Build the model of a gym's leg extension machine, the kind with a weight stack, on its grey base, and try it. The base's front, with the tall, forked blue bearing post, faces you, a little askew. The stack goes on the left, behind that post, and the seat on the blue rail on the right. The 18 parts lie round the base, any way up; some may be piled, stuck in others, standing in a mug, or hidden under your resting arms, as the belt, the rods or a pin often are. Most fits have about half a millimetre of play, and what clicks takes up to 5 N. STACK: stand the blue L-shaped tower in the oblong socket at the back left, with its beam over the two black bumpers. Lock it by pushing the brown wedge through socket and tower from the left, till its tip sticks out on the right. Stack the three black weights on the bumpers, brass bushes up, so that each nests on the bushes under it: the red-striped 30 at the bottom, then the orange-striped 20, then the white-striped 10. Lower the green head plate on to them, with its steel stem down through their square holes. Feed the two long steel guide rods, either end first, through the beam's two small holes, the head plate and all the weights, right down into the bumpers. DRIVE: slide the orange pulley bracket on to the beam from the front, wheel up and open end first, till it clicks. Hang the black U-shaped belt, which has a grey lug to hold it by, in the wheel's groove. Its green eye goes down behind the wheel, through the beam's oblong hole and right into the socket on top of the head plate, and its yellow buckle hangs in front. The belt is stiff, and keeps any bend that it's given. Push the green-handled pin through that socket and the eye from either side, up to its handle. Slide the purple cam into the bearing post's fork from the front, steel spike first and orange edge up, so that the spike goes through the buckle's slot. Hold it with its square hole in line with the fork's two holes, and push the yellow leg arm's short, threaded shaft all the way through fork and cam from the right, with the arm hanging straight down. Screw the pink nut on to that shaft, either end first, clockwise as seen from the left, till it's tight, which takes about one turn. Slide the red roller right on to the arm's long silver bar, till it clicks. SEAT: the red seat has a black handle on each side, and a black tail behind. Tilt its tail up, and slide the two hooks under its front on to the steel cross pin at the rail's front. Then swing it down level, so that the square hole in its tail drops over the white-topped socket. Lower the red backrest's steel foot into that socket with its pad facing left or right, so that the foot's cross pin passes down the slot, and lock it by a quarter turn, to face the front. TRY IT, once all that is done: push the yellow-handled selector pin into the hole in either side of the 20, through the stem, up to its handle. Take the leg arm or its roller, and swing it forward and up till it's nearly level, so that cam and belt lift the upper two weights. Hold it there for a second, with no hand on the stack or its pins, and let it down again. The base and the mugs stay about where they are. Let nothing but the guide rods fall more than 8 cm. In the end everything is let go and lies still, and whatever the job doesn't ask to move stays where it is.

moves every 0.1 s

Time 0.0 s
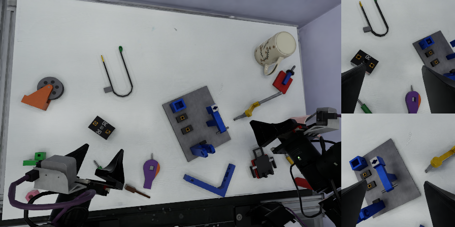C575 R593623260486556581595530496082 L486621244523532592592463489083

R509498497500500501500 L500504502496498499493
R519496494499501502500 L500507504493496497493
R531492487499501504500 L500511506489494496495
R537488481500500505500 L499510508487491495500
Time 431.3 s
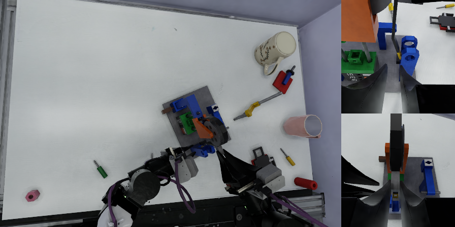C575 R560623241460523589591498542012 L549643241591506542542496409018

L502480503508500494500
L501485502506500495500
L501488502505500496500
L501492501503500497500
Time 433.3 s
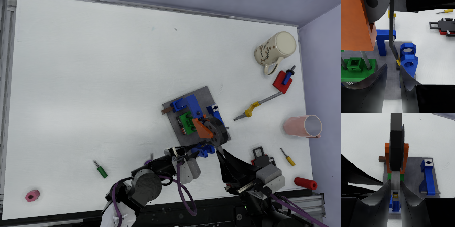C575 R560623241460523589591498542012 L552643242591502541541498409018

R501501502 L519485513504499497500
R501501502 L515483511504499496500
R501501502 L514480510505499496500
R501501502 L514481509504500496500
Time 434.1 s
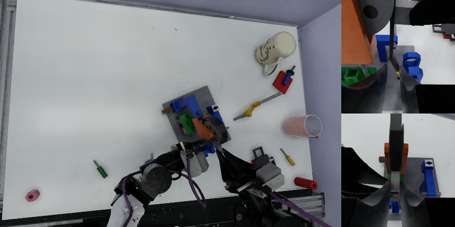C575 R560623241459522588591499542012 L557643245591502542542498409018

L515482508504500496500
L513483507504501496500
L511483505504501496500
L509483504504501496500
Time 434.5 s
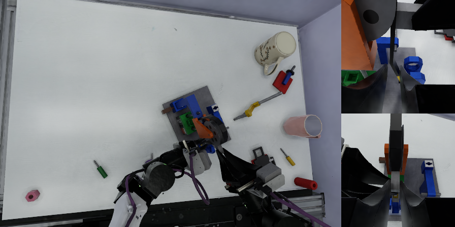C575 R560623242459521589591499542012 L559643246591502542542498409018

L508482503504501496500
L508482503504501496500
L508481503504501496500
L507483503504501497500
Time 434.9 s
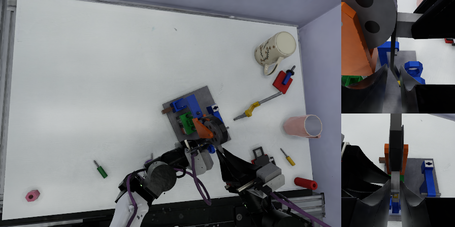C575 R560623242459521589591499542012 L560641247591500542542500409018

L504489502502501498500
L501494501
L500497500
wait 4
L499499500500500500492
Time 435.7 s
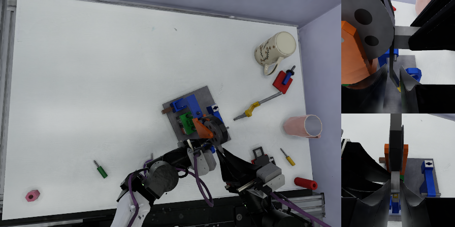C575 R560623242459521589591499542012 L561639247591498541541500409017

L499499500500500500492
L499499500500500500489
L500499499500500500492
L500499499500500500494
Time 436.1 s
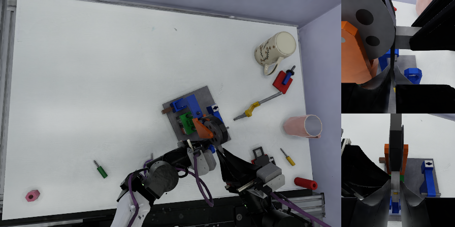C575 R560623242459521589591499543012 L561639247591498542542500409005

hold
hold
hold
hold
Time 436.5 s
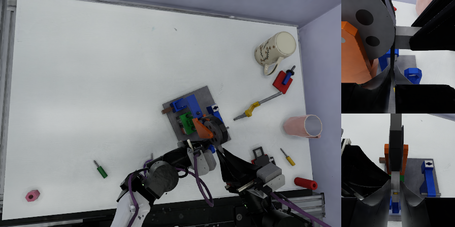C575 R560623242459521589590499543012 L561639247591498542542500409005

hold
hold
hold
L500500500500500499515
L500500500500500499515
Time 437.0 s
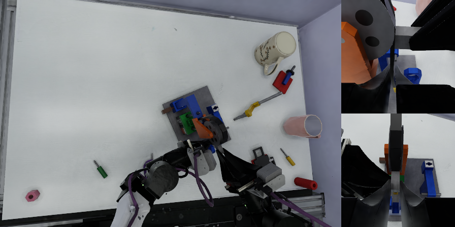C575 R560623242459521588590499543012 L561639247591498541541500409011

L500500500500500499513
hold
hold
hold
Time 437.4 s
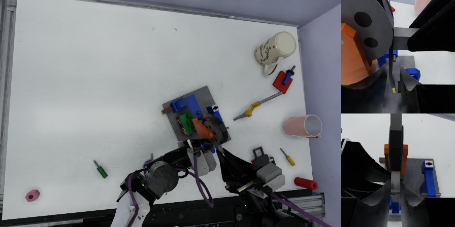C575 R560623242459521588590499543012 L561639247591498541541500409018

hold
L499502501
L499503501
L499504500
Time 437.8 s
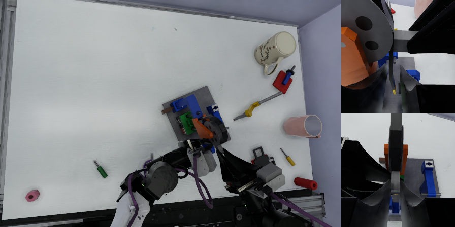C575 R560623242459521588590499543012 L561638247591497541541500409018

L499504500
L494504498
L488504497
L484504494
L480502493
L479499493
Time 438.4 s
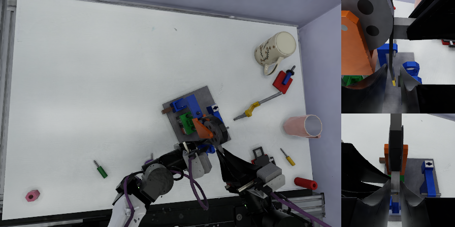C575 R560623242459521588590499543012 L558639246591498541541499409018

L478499492
L476503493
L473505494
L473506505
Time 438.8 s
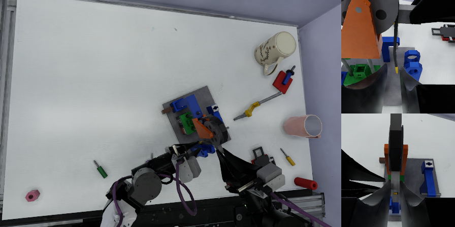C575 R560623242459521588590499543012 L551640244591498542542500409018

L474506513
R500503500500501500490 L480505520
R500506500 L485508521
R500505500 L493509514500503501500
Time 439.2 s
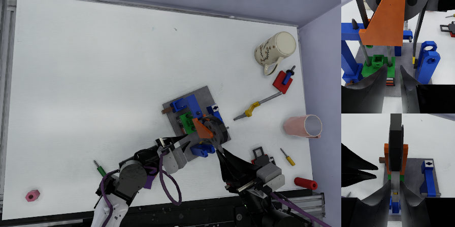C575 R560624241459522588590499543012 L544642250590498544544499410018

R500507501 L498503516501503501500
R499505501 L499498516502503500500
R499505502 L499498519
R499504502 L498501516
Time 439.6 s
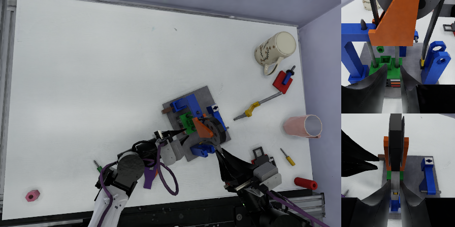C575 R560626241459523588590498543012 L543642254591497542542500409018

R499502502502501502490 L498503513
R498501502502501503490 L499502512
R498501501502501503490 L498501514
R498500502502501502490 L498501514
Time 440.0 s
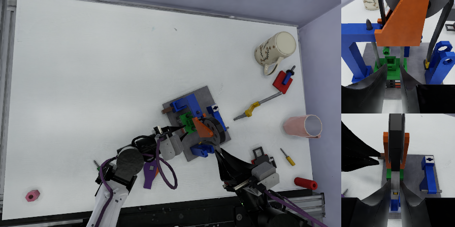C575 R560627241459523588590498542012 L543642256591497541541500409018

R498502502502501502490 L498501511
R498503502 L499501508
R498503502 L499501506
R498501501 L499502506
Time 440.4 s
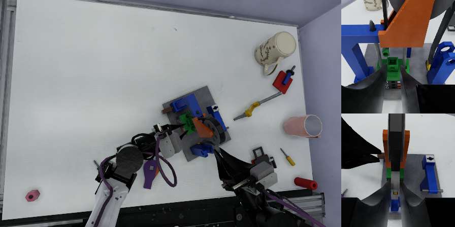C575 R560628241459523588591498542012 L543642257591497541541500409018

R498499501 L499502506
R499499501 L499502506
R499499501 L498502505
R498499501 L499502503
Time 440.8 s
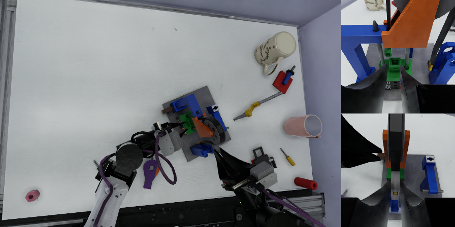C575 R560628242459522589591498542012 L543642258591497541541500409018

R498499501 L499502501
R499499501
R499498500
R499498500
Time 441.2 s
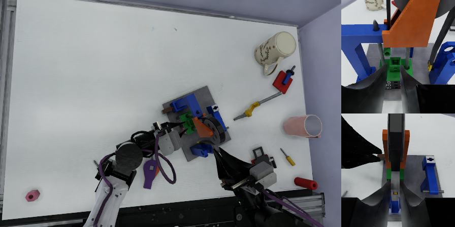C575 R560628242460521589591499542012 L543642258591497541541500409018

hold
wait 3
R501499497
R501498495
R502498493
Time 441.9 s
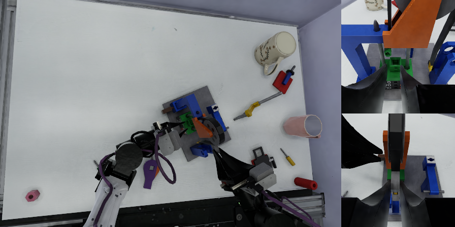C575 R559628241460521589591498542012 L543642258591497541541500409018

R504498492
R505499493
R504501494
R503503496
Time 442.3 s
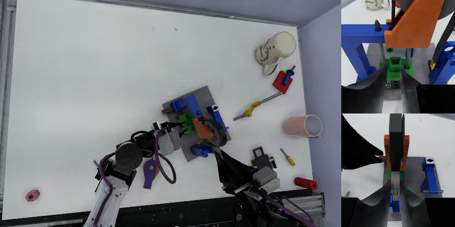C575 R560626240460519590591499541012 L543642258591497541541500409018

R502505497
R502505497
R502505497
R502505497
R502504497
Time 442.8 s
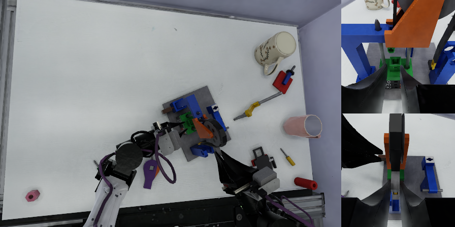C575 R560627240460520589591498541012 L543642258591497541541500409018

R501503498
R500502499
hold
hold
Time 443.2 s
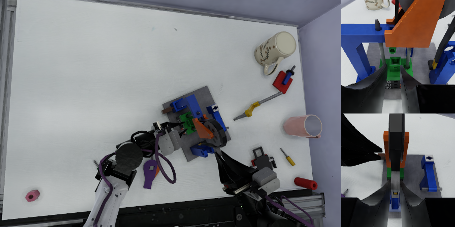C575 R561627240460520589591498541012 L543642258591497541541500409018

hold
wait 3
L506500502
L511500504
L515500506
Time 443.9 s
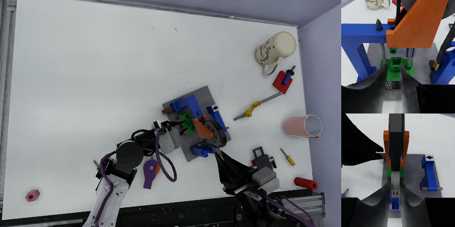C575 R561628239460521589591498541012 L543643260591497541541500409018

L516499506
L513498503
L511498502
L510498501
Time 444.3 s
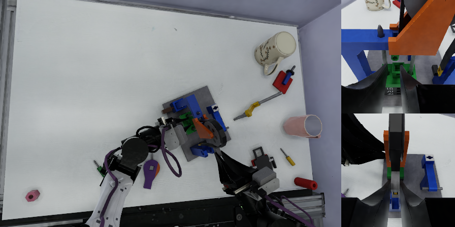C575 R561628239460521589591498541012 L546643261591497541541500409018

L512498501
L513498501
L512498501
L512498502
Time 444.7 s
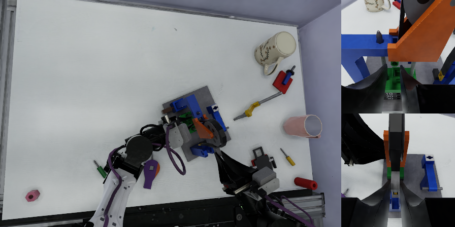C575 R561628239460521589591498541012 L548642262591498541541500409018

L509499501
L508499499
L506498498
L505498498
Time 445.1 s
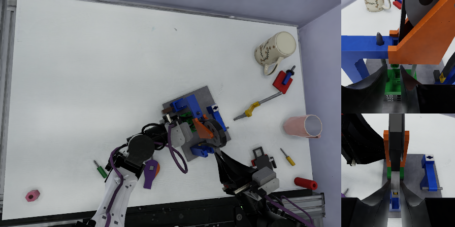C575 R561628239460521589591498541012 L549643263591498541541500409018

L505498498
L505497498
L505498498
L503497499
L501498500
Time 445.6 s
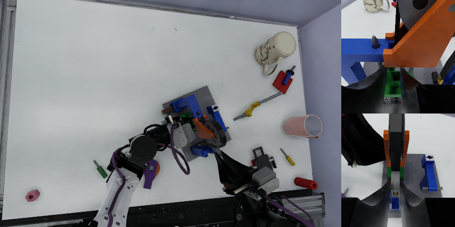C575 R561628239460521589591498541012 L550642262591498541541500409018

hold
hold
L500499500501500500495
L500499500501500500495
L500499500501500500492
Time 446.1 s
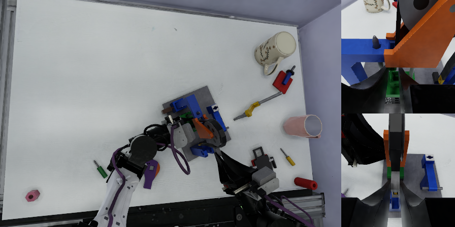C575 R561628239460521589591498541012 L550642262591498541541500409014

L500499500500500500494
L500499499500500500495
L500499499500500500495
L500499500500500500495
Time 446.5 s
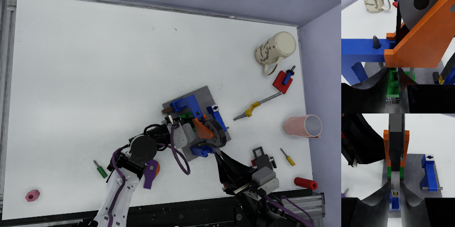C575 R560628239460521589591498541012 L550642263591498541541501409012

L500499500500500500506
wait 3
R500499502 L500502499
R501499503500501501490 L500505498
R500498504 L501507498
R500498504 L500510497
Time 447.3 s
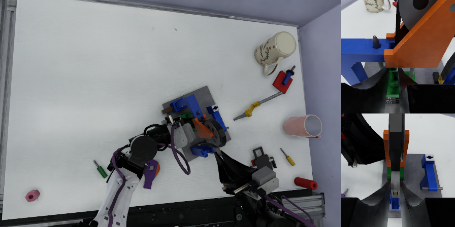C575 R560628240460521589591498541012 L550643263591498542542501409012

R499496505 L500513497
R499494505 L500514497
R498490505 L500515496
R497487505 L500516496
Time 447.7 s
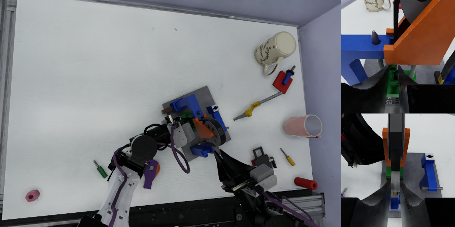C575 R561629240460522589591498541012 L550644263591497542542501409012

R497486505 L499515495
R497486504 L499514495
R498486503 L498514494
R498487503 L498514494
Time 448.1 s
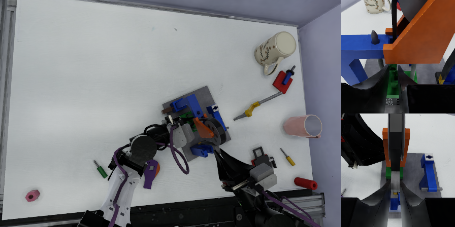C575 R561629241460522589591498541012 L551644263591496542542502409012

R498487503 L498514494
R498487503 L499514494
R498487503 L499514494
R498490502 L499511496
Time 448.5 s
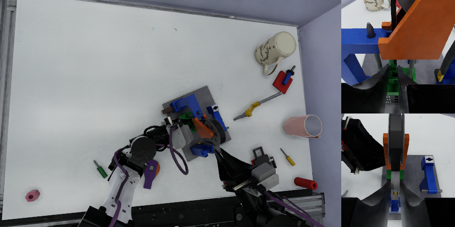C575 R560627241460521589591498541012 L551647262591497542542501409012

R499494501 L499506498
R500498500 L499502499
hold
hold
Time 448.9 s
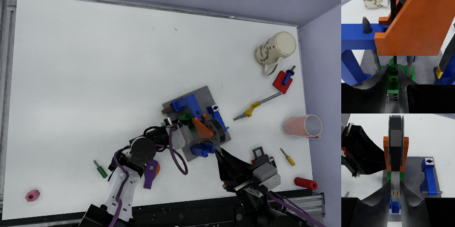C575 R560626242460521589591499541012 L550648262591497542542501409012

L499501500500500500514
L499500500500500500507
hold
L500498501
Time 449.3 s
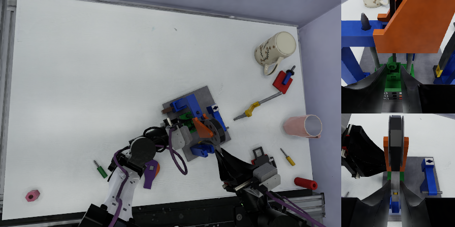C575 R560626241460521589591499541012 L550648261591498542542501409019

L500498501
L500498501
L500498501
L500498501
L501498501
L501498501
L501498501
L501495501
L501493501500501500500
L500490501
L500488501499501500500
L502485500
L502483500
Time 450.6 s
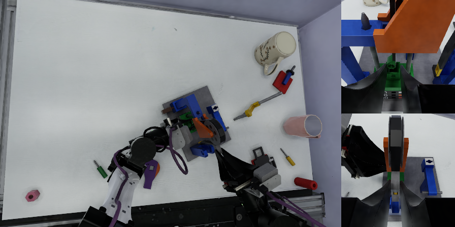C575 R560626241460521589591499541012 L550648261591499541541499409019

L502481500
L503478500
L504477500
L504476500502500498500
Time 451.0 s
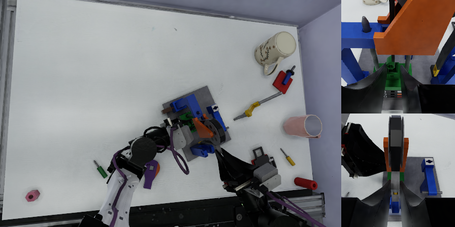C575 R560626241460521589591499541012 L550647261591501541541498409019

L503478501502500498500
L503480502502500498500
L503482502502501498500
L503483502502501498500
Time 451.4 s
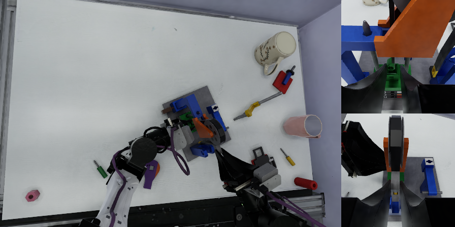C575 R560626241460521589591499541012 L550646260591501541541498409019

L503482502502500497500
L503482502502500497500
L503484502502500498500
L502489501
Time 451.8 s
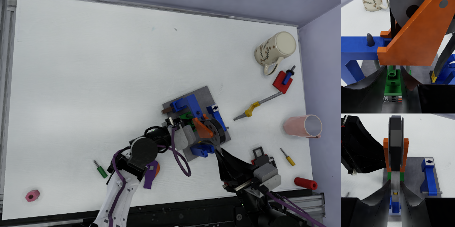C575 R560626241460520589591499541012 L550642261591498541541500409019

L501496500
hold
hold
hold
L501500500500500500495
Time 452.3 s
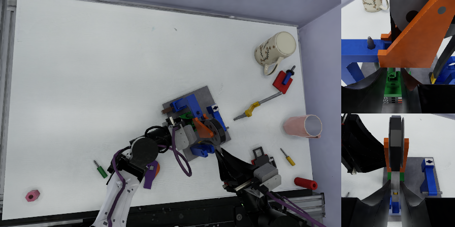C575 R560626242460520589591499541012 L551642261591498541541499409019

L500500500500500500495
L500500500501500500492
L500499500501500500494
L500500500501500500494
